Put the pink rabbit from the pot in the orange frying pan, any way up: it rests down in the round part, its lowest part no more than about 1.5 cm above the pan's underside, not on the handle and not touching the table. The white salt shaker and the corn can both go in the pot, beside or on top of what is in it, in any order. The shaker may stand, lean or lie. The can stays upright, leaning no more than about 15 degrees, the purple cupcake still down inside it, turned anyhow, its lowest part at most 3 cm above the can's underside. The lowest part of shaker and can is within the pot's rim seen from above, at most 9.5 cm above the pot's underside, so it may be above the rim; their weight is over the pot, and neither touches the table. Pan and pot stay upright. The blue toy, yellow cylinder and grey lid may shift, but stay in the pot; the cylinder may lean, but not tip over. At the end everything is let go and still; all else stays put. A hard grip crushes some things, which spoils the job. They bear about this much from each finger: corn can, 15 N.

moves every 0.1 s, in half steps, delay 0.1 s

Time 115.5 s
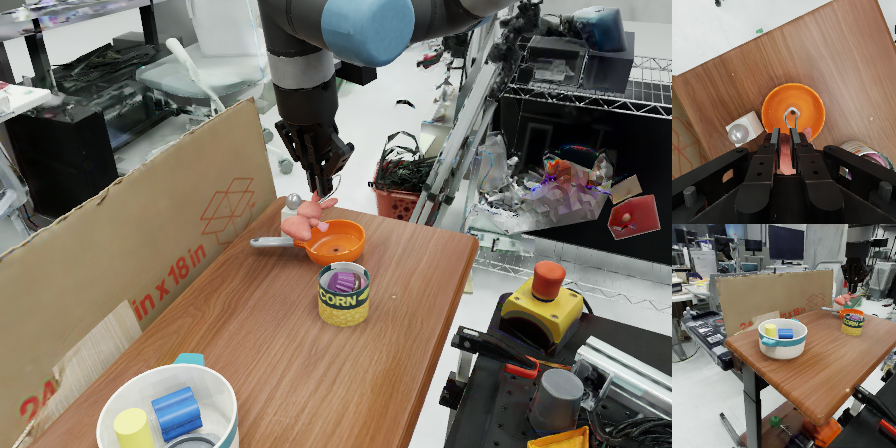C533 R496595424513598512568500427010

R504508500
R504508500
R504508502
R502506500
R502504500
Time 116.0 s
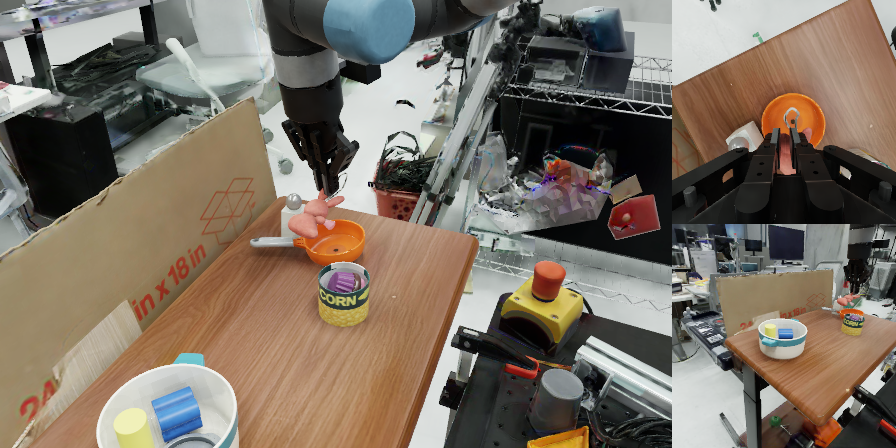C533 R496596424513598511568499426010

hold
hold
R508510506
R515516513
R519522517
R519520515
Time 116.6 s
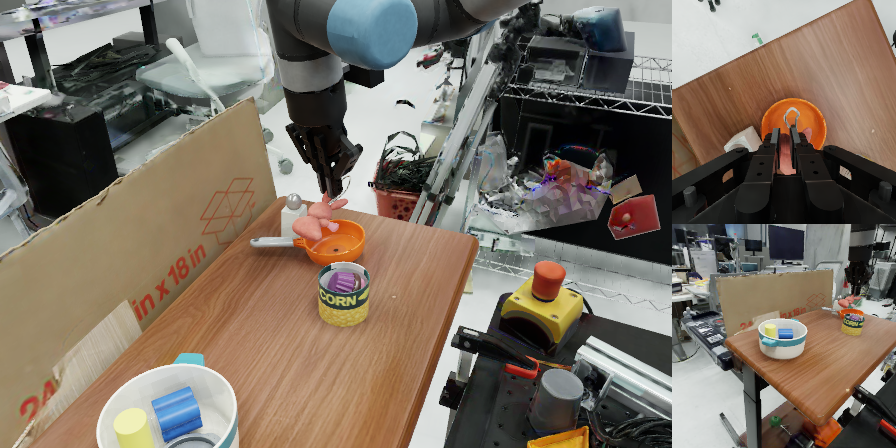C533 R498598426513598511567499426010

R519522515
R521522517
R521522517
R515516513
R511520509
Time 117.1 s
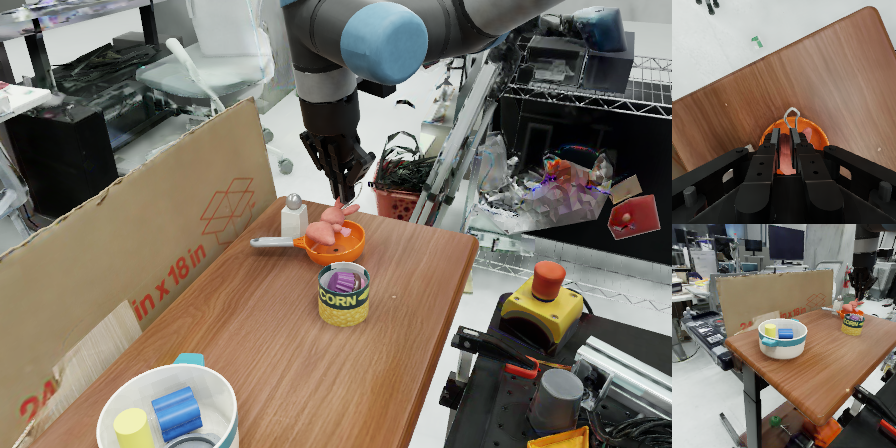C533 R503603429513598511567499426010

R508526506
R510532507
R508530506
R506524504
R502516502
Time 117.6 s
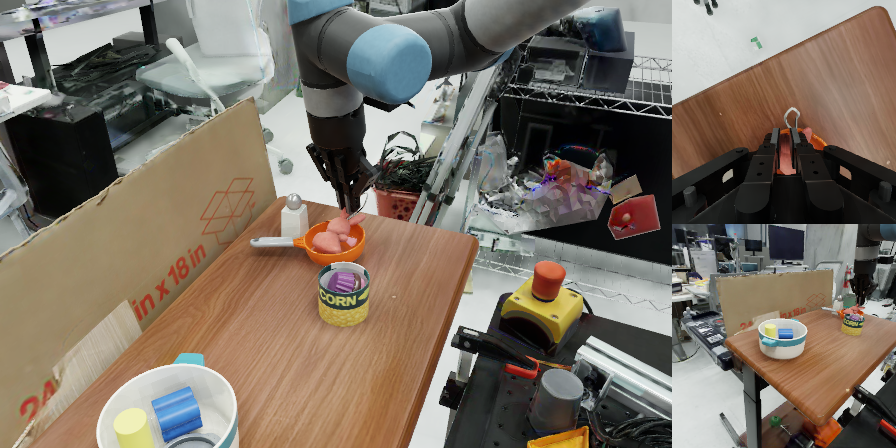C533 R504608431513598511567499426010

R500510500
R500506500
R500504498500498502513
R500504498500498502513
R500502500500500500512
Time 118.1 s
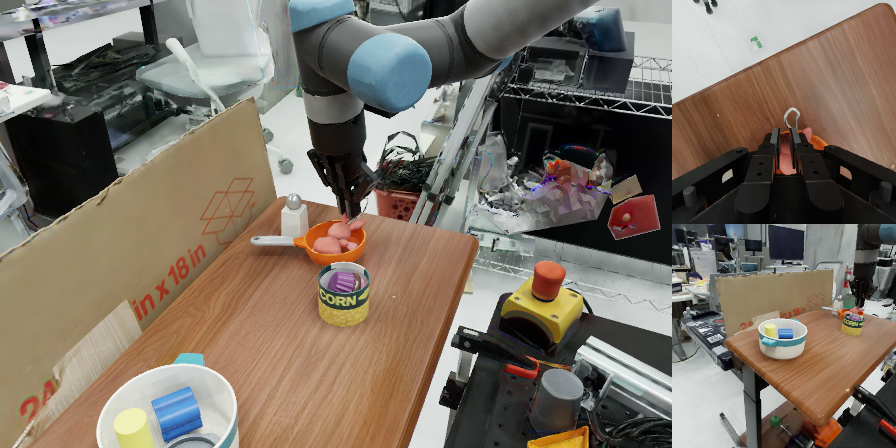C533 R504610431513599511568500427016

hold
R500488500
R500480498
R500460500
R498444502
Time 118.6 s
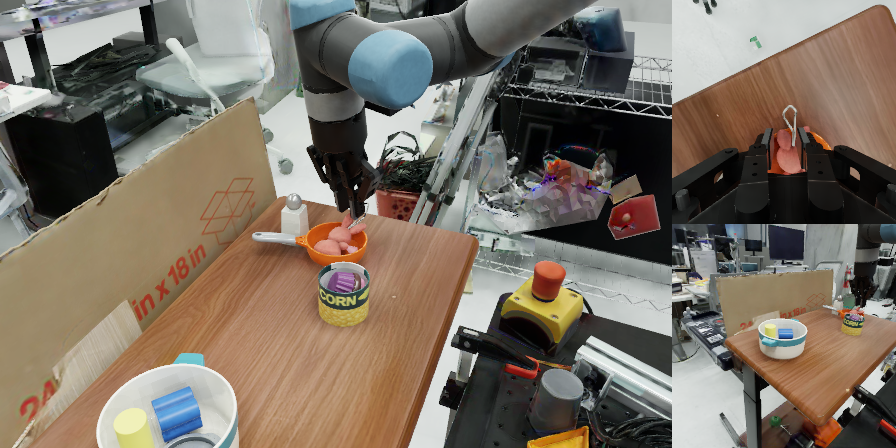C533 R505608431513598511568499426022

R497424486502500502540
R496416470502500502540
R496442474502500502540
R497472490500500500540
R498494500500500500533
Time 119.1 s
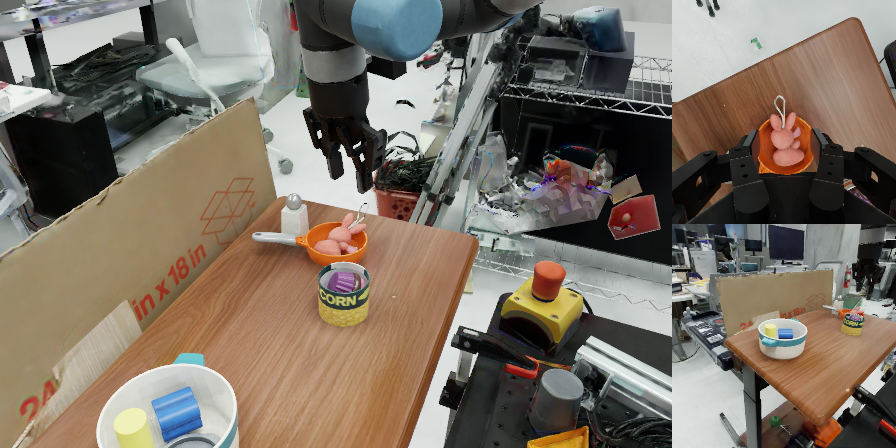C533 R504595427513599511568500426053

R498494500500500500521
R498496500502500500510
hold
hold
hold
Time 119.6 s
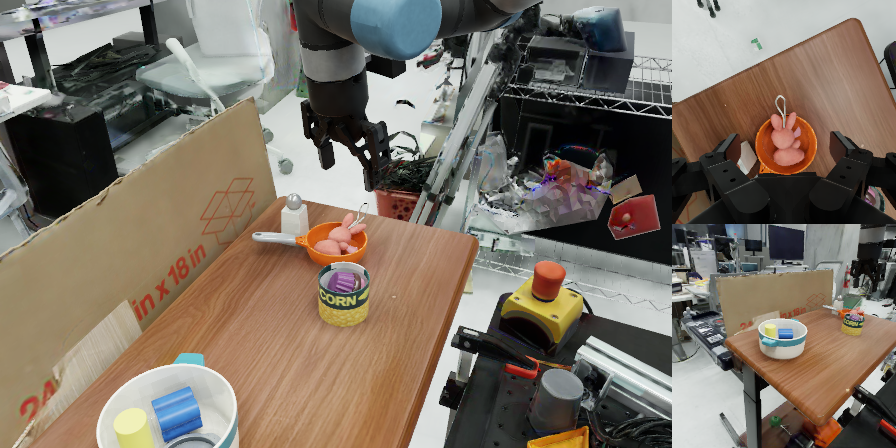C533 R504595427513598512568500426080

hold
R497504484498494502500
R490518443492476503500
R483534391486454507500
R481544351481438511500
R486546337481434513500
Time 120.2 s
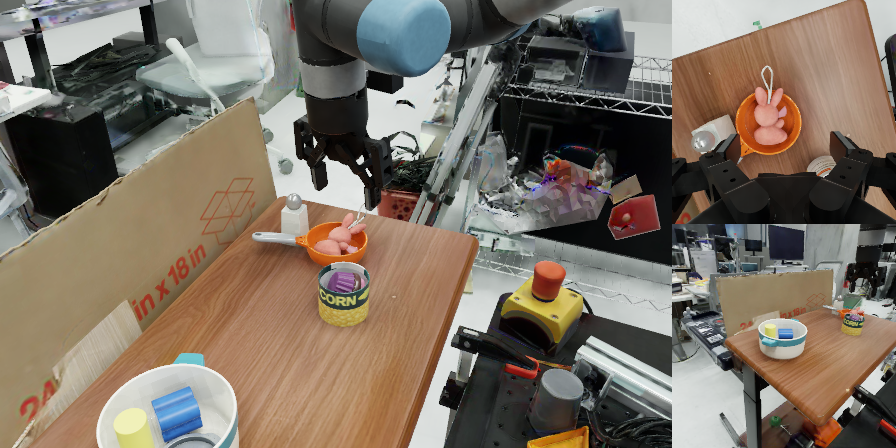C533 R502599414508599508580498440080

R493540353485440513500
R499528398489458509500
R501512452496480504500
R499504488
hold
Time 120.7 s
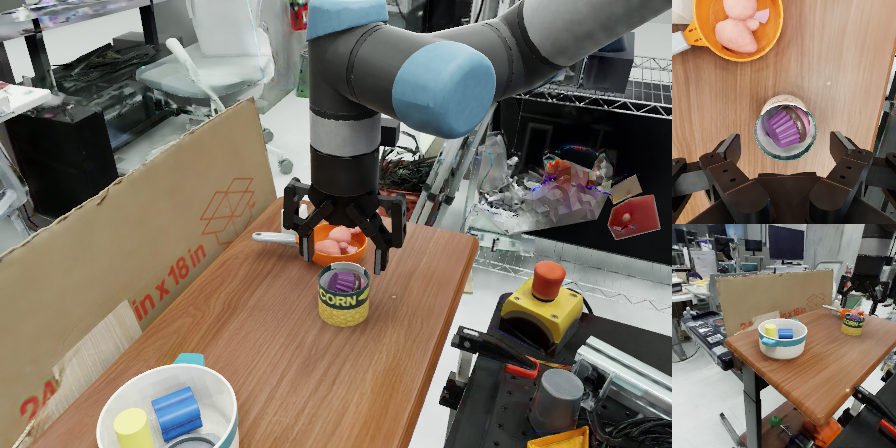C533 R501605390500600500596500470080

hold
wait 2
R500514500
R502526500
R502526500
R502524500
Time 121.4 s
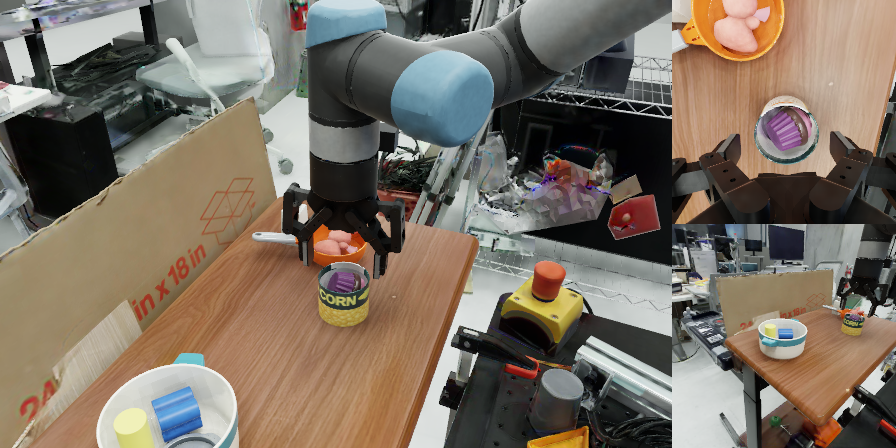C533 R501608390500600500596500471080

R502524500
R502524500
R502518500
R502512500
R502512498
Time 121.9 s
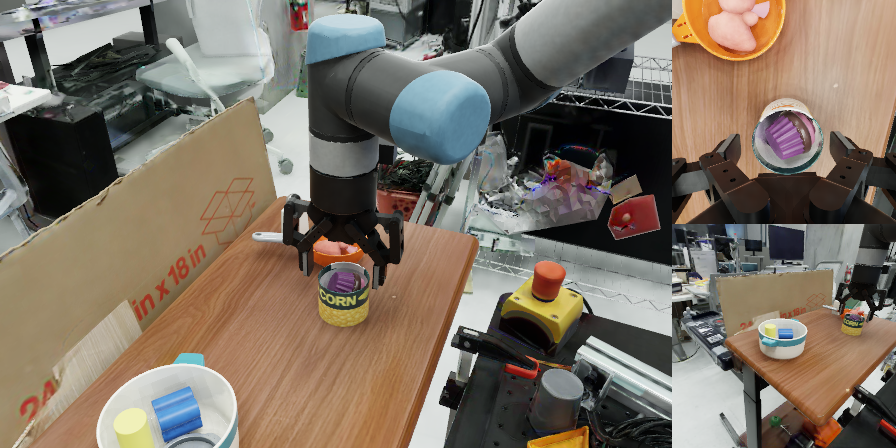C533 R501612390500600500596500471080

R502508498498502500482
R504508498498502500482
R502506498498500500482
R502504500
R502504500
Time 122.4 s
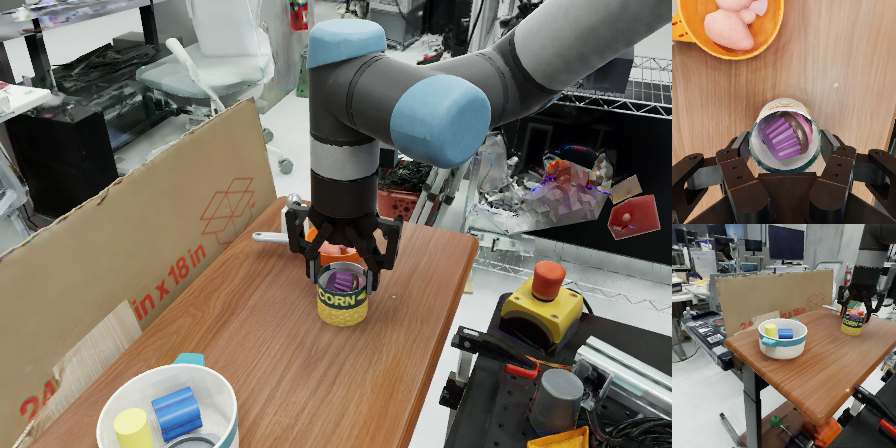C533 R501612390500600500596500471062

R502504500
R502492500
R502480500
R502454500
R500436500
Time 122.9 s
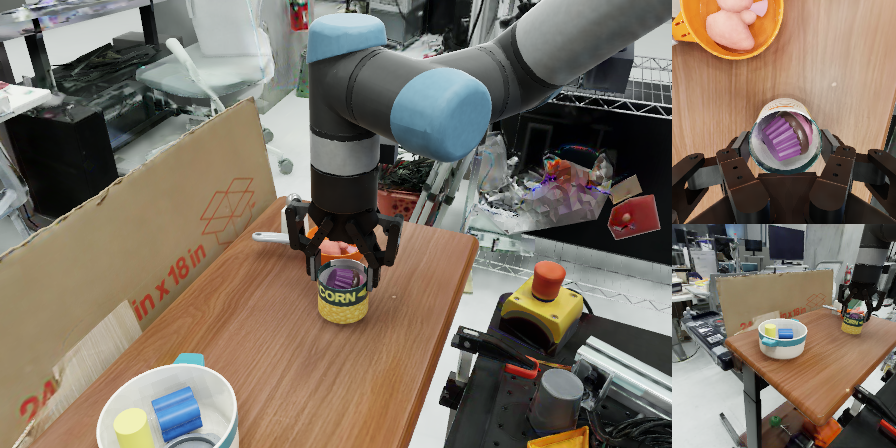C533 R501609390500600499596500471062

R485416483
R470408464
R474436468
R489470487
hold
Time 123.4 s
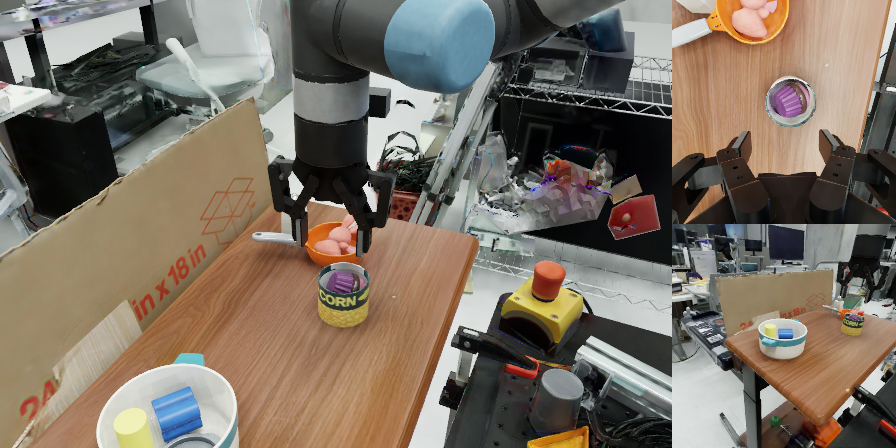C533 R498595385500600499596500471061

hold
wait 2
R502510504502500500519
R506522506502500500519
R507532508500500500518
R509534509498500500506
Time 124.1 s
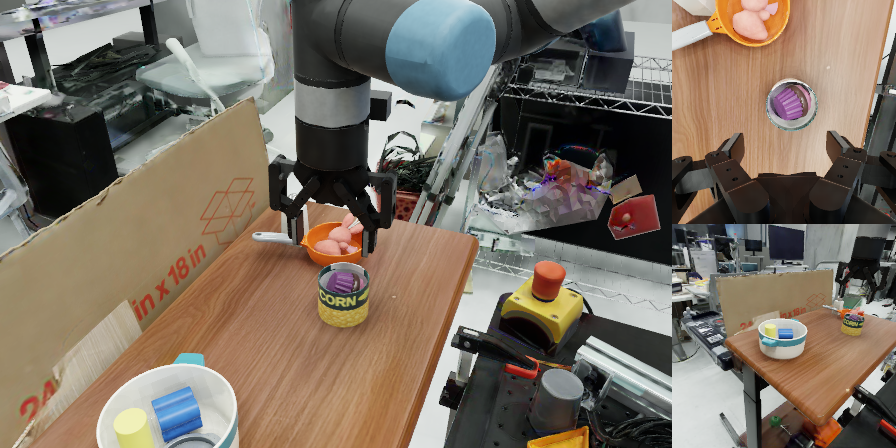C533 R498596386500600500596500471077

R509534509
R508528506
R508526506
R508526505
R508528505
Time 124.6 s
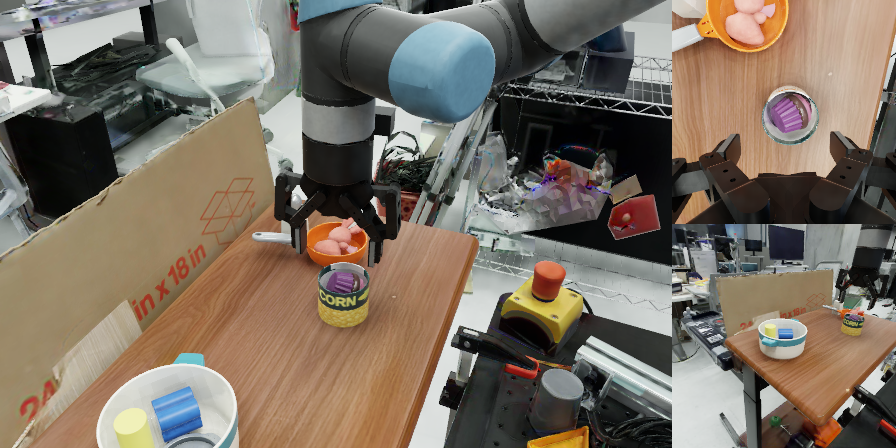C533 R499601388499600500596501471080

R506526504
R506526504
R508524503
R506522502
R506520502
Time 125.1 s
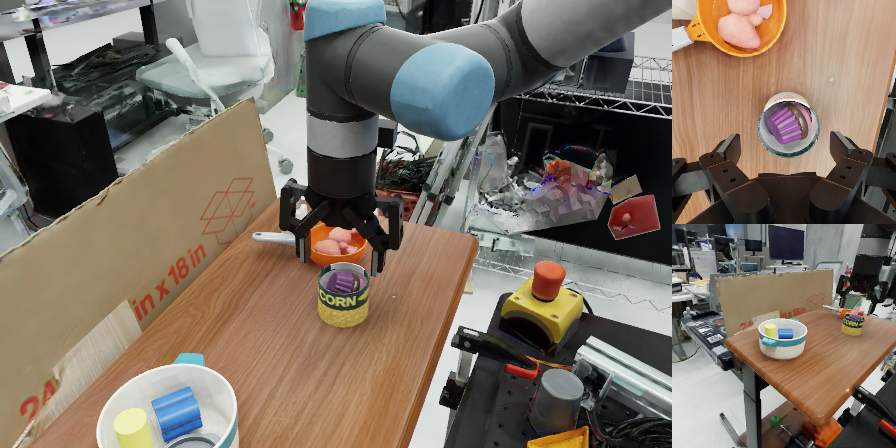C533 R501606389499600500596501471080

R504518502
R506518500
R504516500
R504516500
R502514500
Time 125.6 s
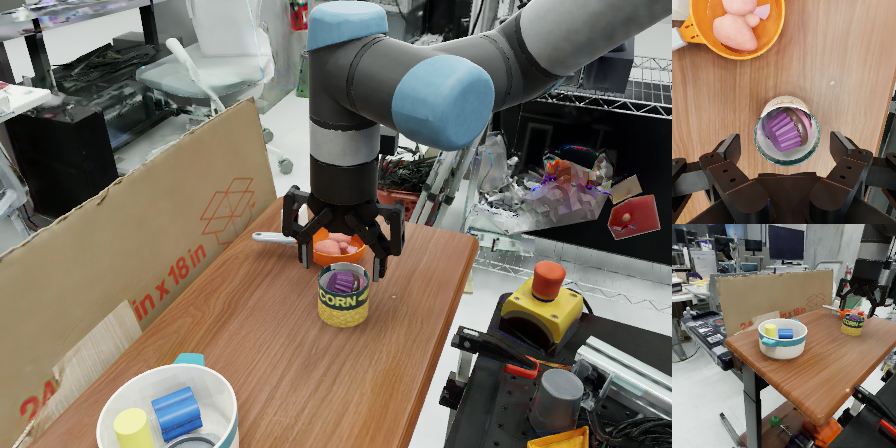C533 R501608390499600500596501471080

R502514498
R502514498
R504514498
R502512498
R502512496
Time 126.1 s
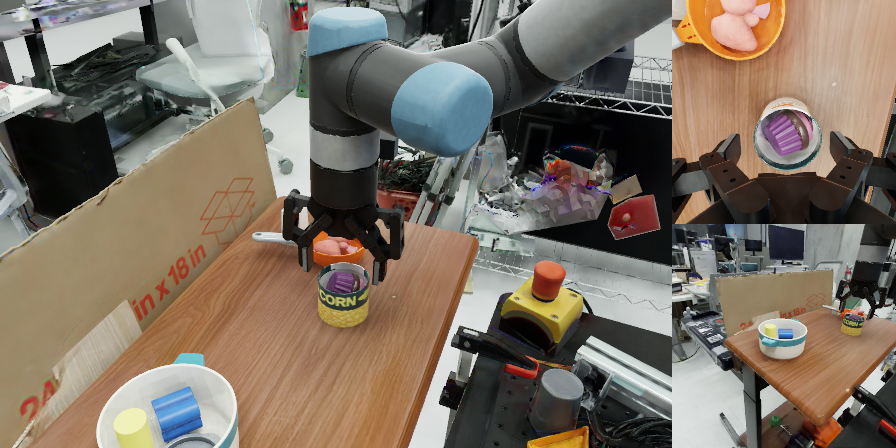C533 R501610390499600500596501471080

R502512496
R502512498
R502512498
R502514498
R502514498
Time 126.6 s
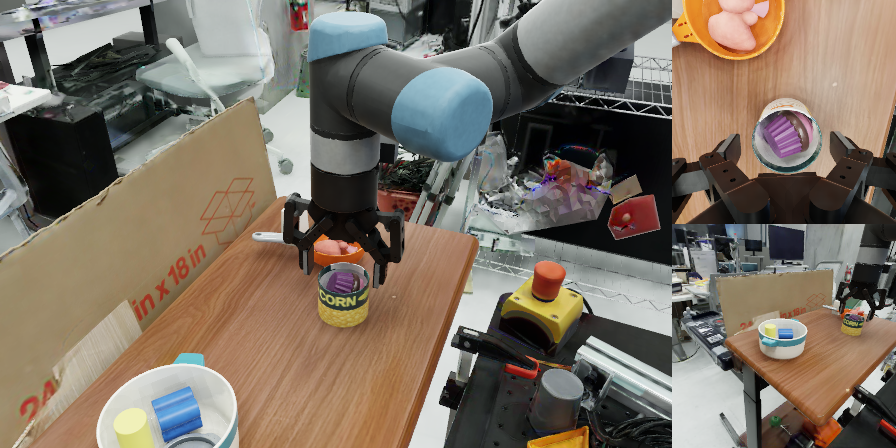C533 R501611390499600500596501471080

R502512498
R502510498
R502510498500500498482
R502510498500500498482
R502510496500500498482
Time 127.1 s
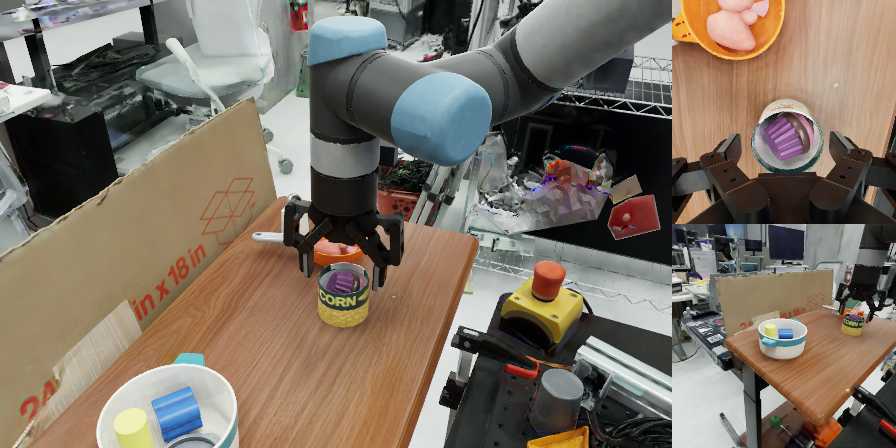C533 R501612390500600500596500471065

R502508496
R500506498
R500504498
R500504498
R502504498
R502504498
R502504498
R502492498
R502482498
R500456498
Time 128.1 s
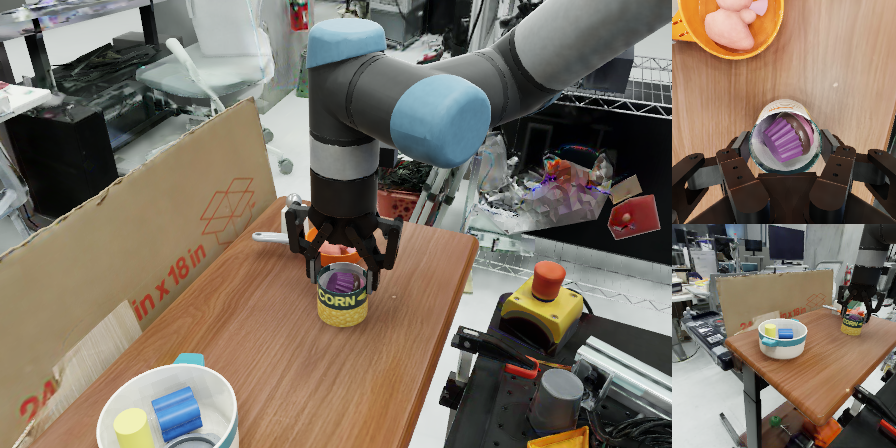C533 R501612390500600500596500471062

R498436498
R483414481
R470406464
R474436470
R489470487
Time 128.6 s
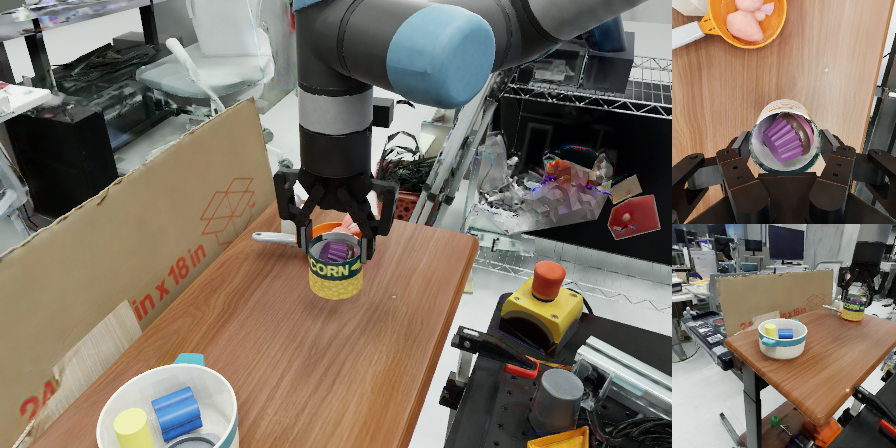C533 R498596386500600500596499471062

hold
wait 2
R491496491500494500500
R464496466500474500500
R430498427500448500500
R403500390500424500500
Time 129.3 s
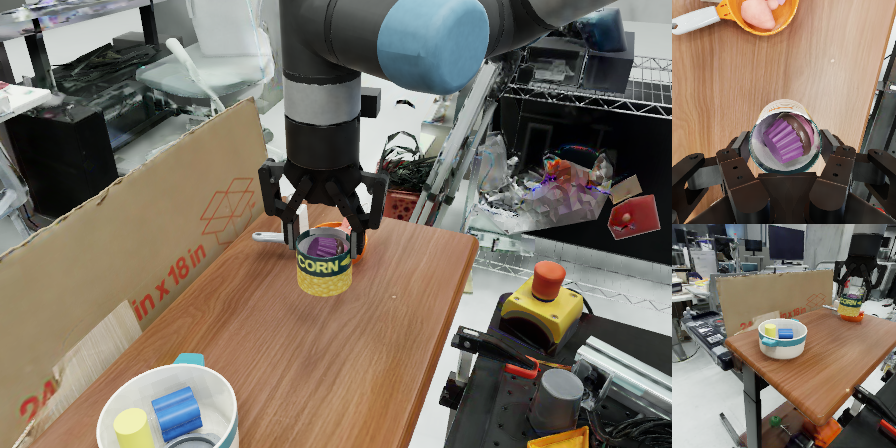C533 R494594381500600500598500480062

R389500359500410500500
R388500341500402500500
R399502331500402500500
R418502340500412500500
R440502366500428500500
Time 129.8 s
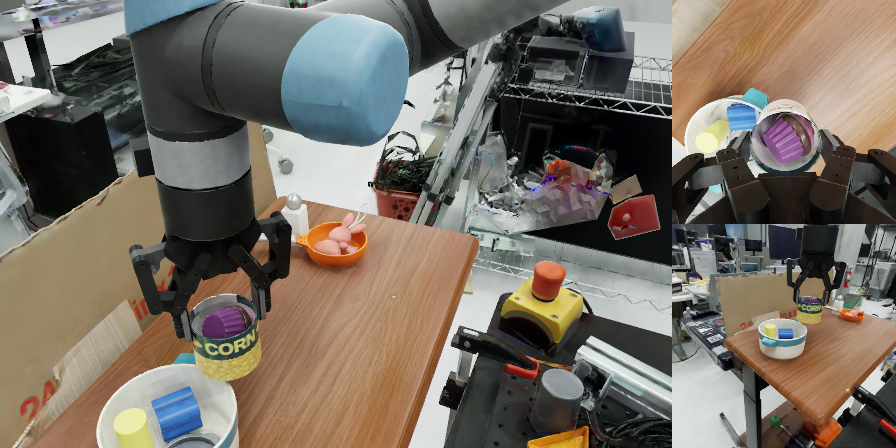C533 R471594348500600500587500549062

R464502412500454498500
R485504459498478498500
R497504490
hold
hold
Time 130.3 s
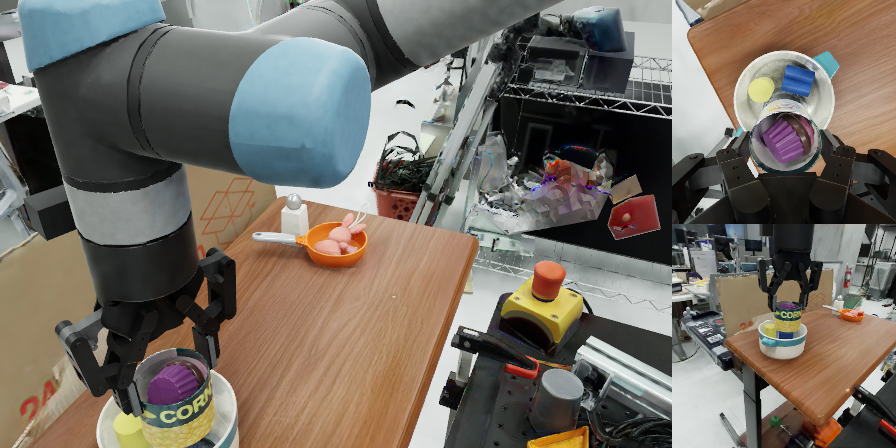C533 R464593333500600500571500571062

hold
hold
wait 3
R500508502500492500500
R502514504500484500500
R502524502500486500500
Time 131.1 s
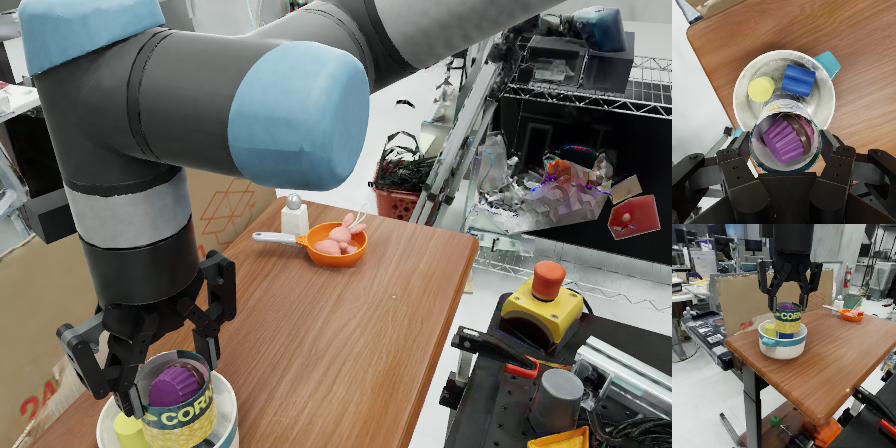C533 R465595334500600500567500574062

R502530502
R500534500
R500534500
R500524500
R500524500
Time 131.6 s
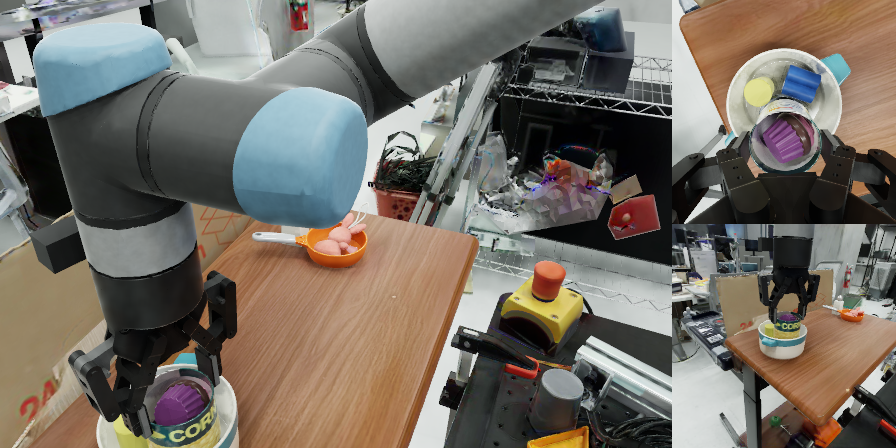C533 R465601334500600500565500576062

R502526498
R502534498
R502534498
R500524500
R500516500
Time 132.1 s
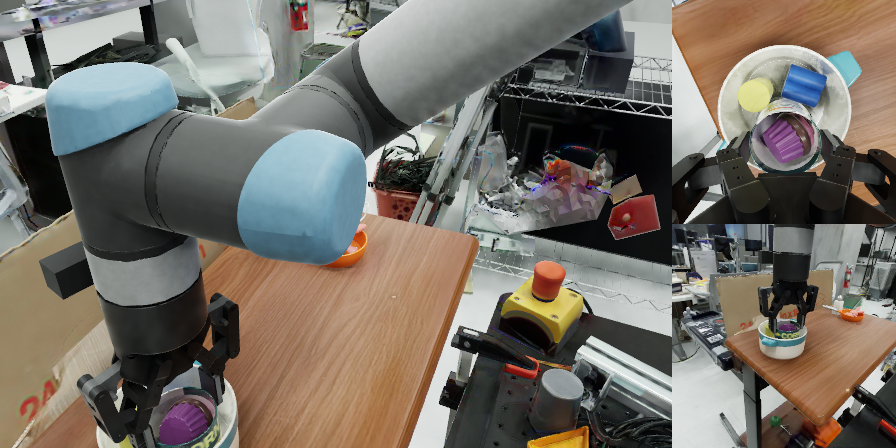C533 R465607334500600500565500576062

R500512500
R502510498
R502508498
R502504498
R500502500
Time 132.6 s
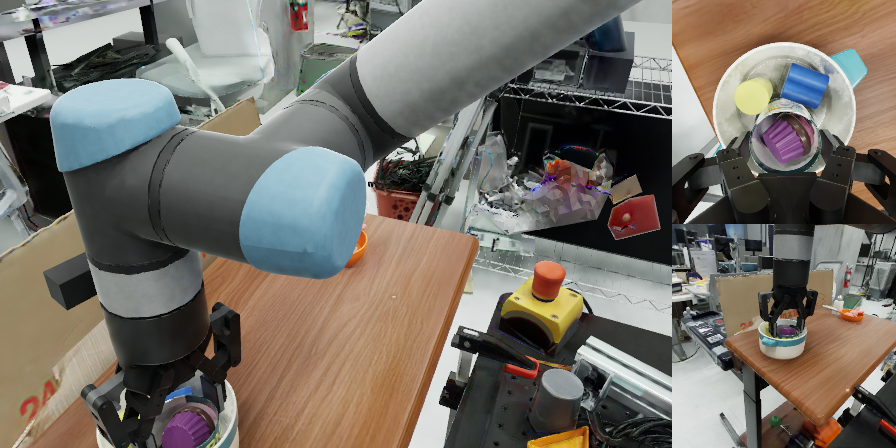C533 R465609334501600500565500576062

R500502500500502500507
R500502500500502500507
R500502500500500500506
hold
R500490500
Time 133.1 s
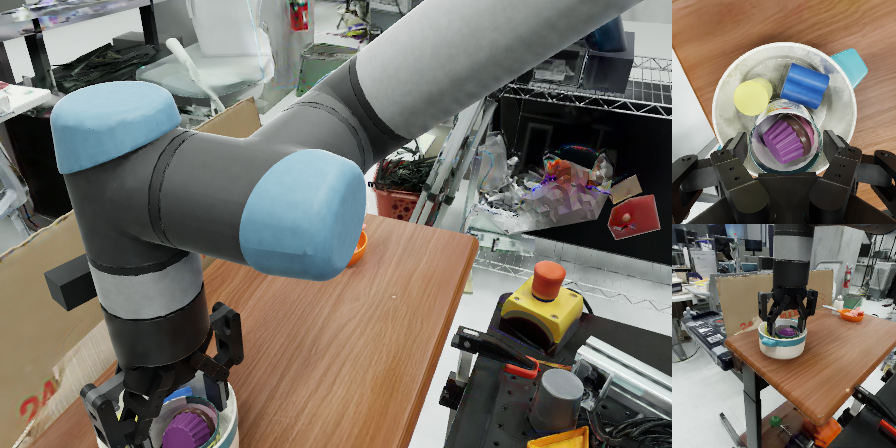C533 R465609334500600500566500575068

R500482500
R500460500
R498444500
R501424514
R504418528
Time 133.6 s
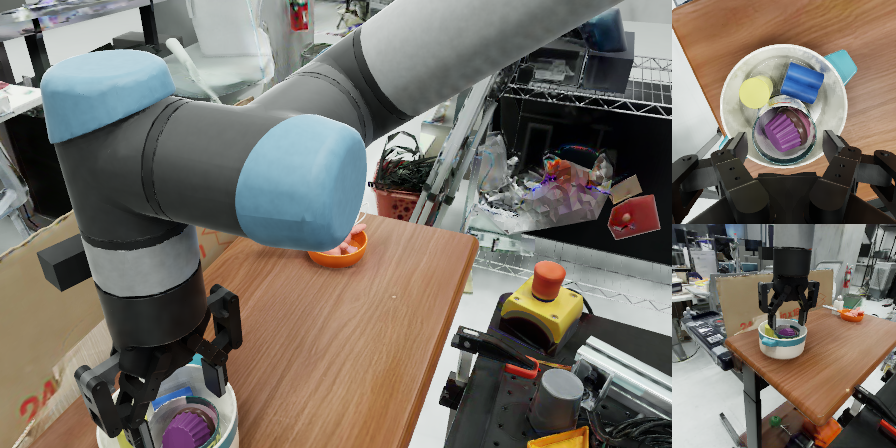C533 R465603334501600499566500576068

R504442526
R499472512
R498492502
R498492502
R498494500
R498494500
R500496500
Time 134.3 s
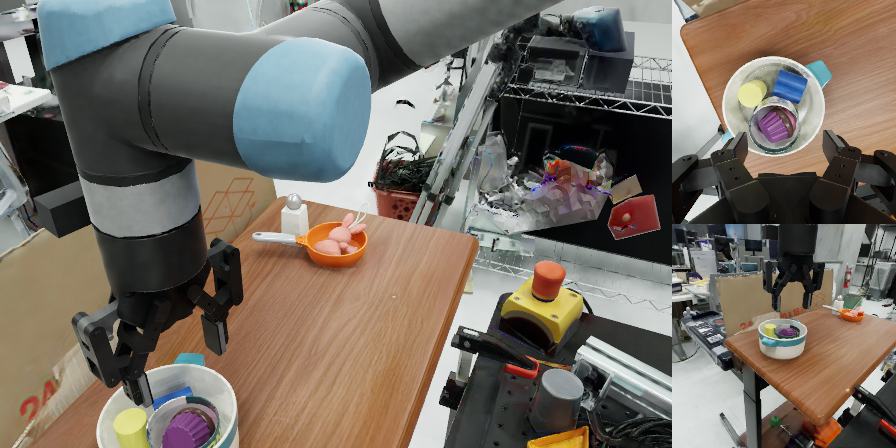C533 R465595337501600499566500576068

hold
hold
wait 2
R496500526500510500500
R490502594500534500500
R490508686500566500500
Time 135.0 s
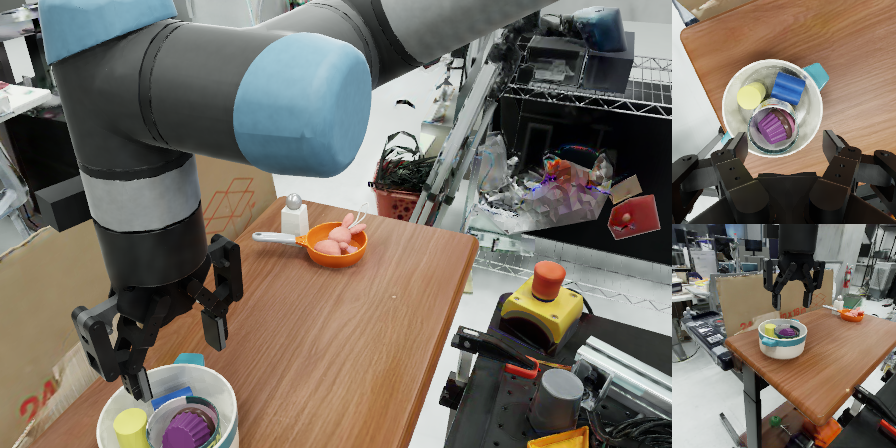C533 R465594343500600500571500571068

R507516769500594500500
R538522819500610500500
R534518715500572500500
R557522712500572498500
R580524718498576498500
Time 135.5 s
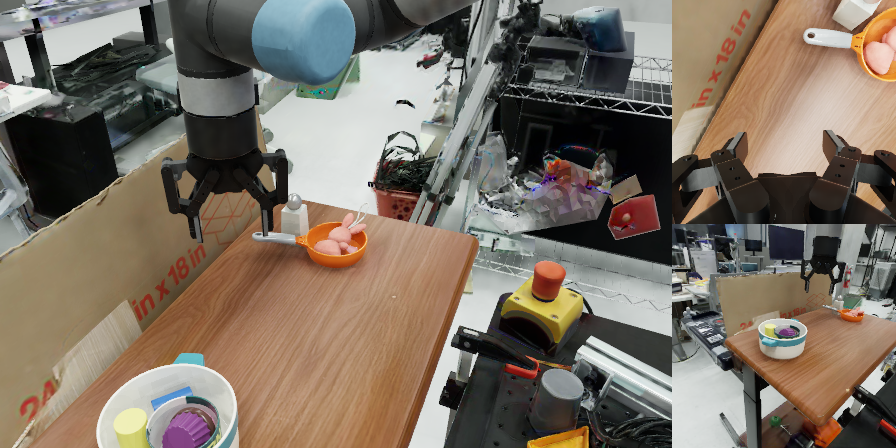C533 R469596394500600500599500517068

R572522689498566500500
R567520637498548500500
R548516589500532500500
R541514575500528498500
R511510517500508498500
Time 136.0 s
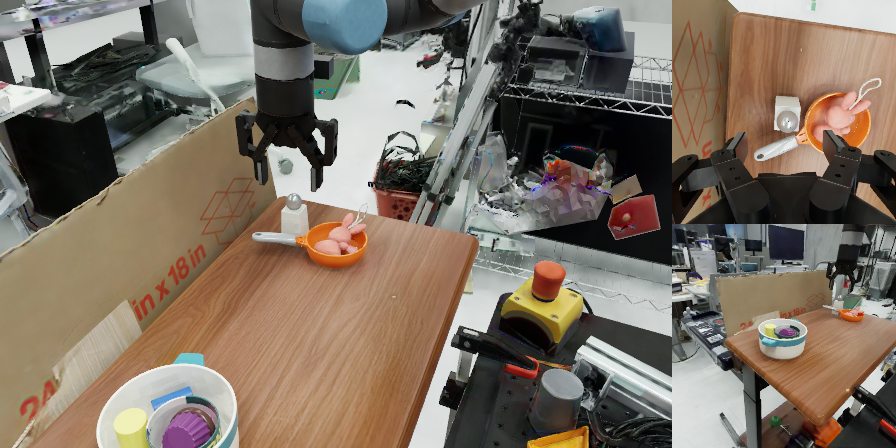C533 R484599430500600500596500473068

R500508500
R500508500
R500508500
R500510500
R500506500
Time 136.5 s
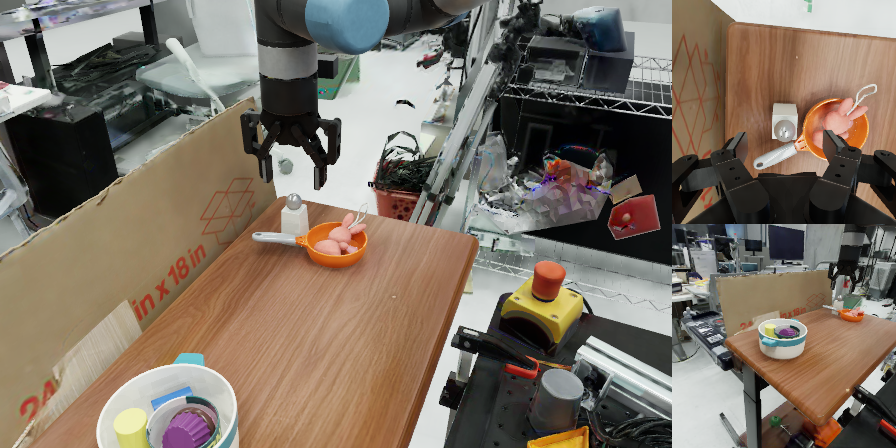C533 R484599431500600500596500472068

hold
hold
hold
R500512500500504500482
R500524498500506500482
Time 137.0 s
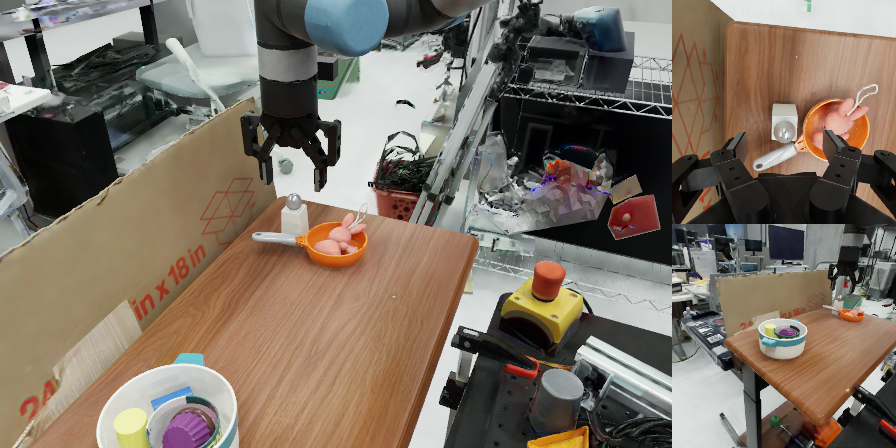C533 R484600431500600500596500471067

R500534498500510500483
R500528498500508500500
R500530498
R500530498
R500536498
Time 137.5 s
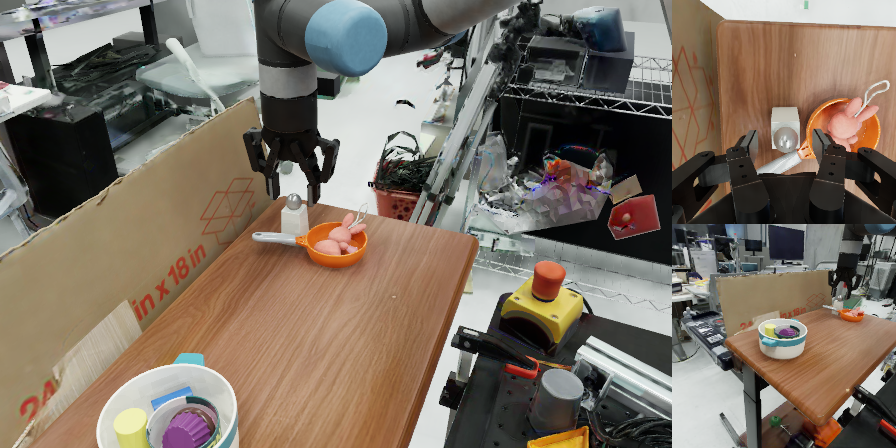C533 R484606431500600500594500466050

R500534498
R502530498
R502522498
R502512498
R502506498
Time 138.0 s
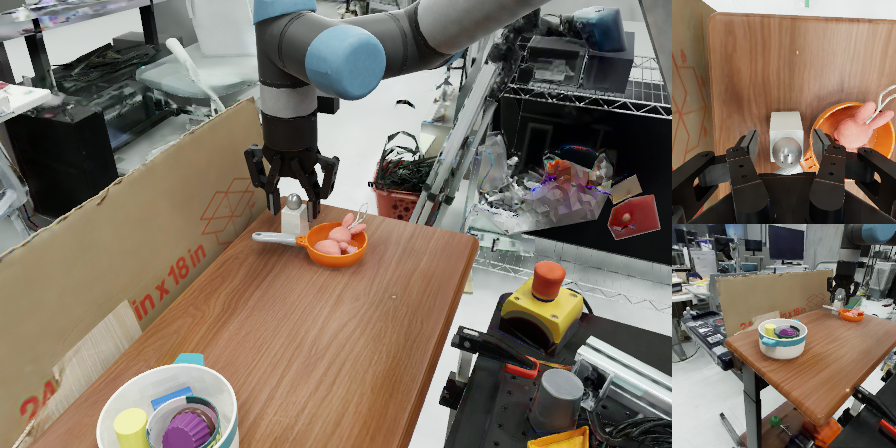C533 R484612431500600500594500466050

hold
R502502498
R500500498500500500470
R500498500500500500470
R500496500500500500471
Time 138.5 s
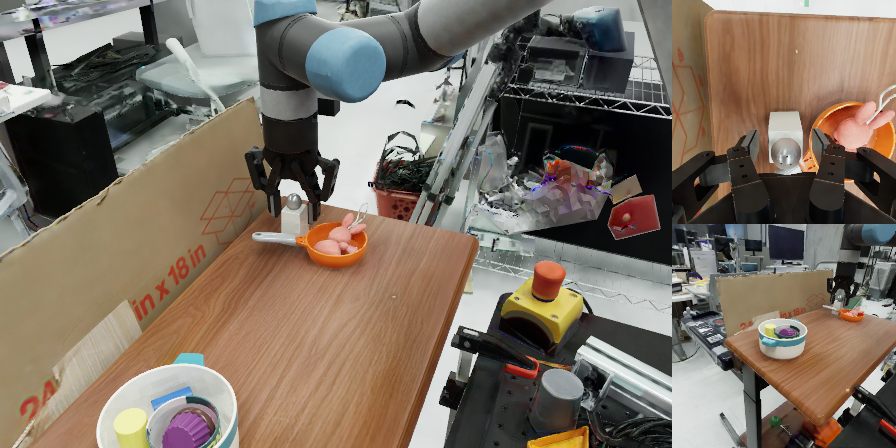C533 R484612431500600500594500466042

R500494500500500500486
R500484500500500500492
R500472500500500502492
R500452502500500502492
R500438502
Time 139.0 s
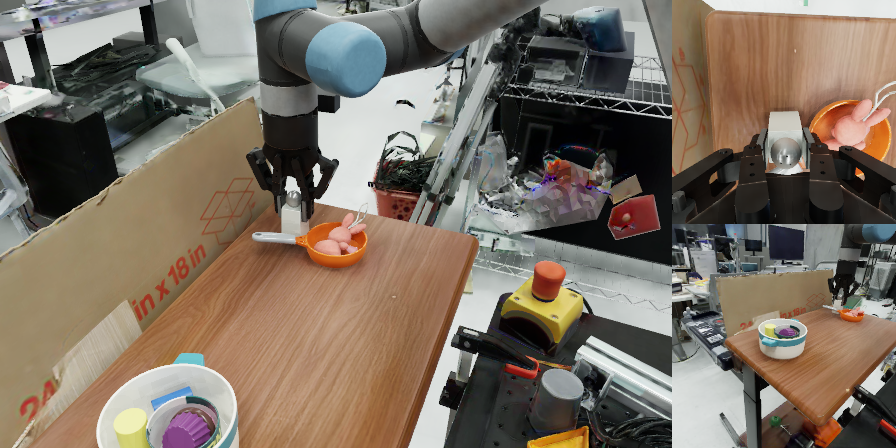C533 R484610431500600500594500466029

R498426502
R498424502
R495426492
R493428480
R493450482
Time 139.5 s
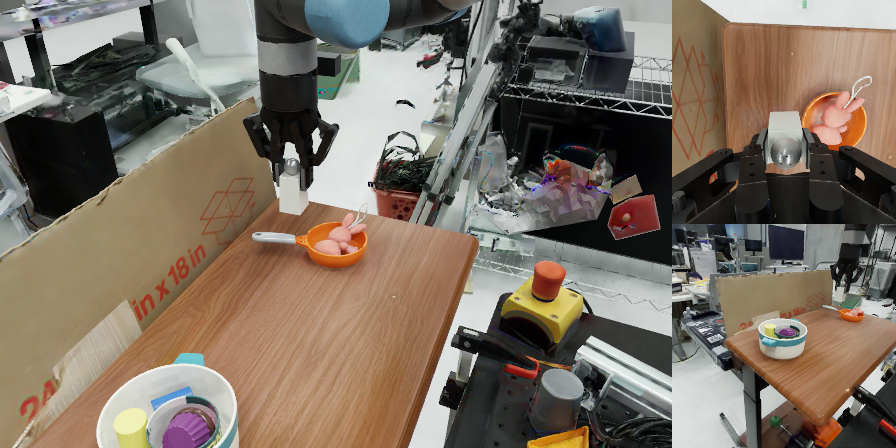C533 R484595429500600499594499466029

R497472492
R498490500
R498490500
R498490502
R498490502
R498492500
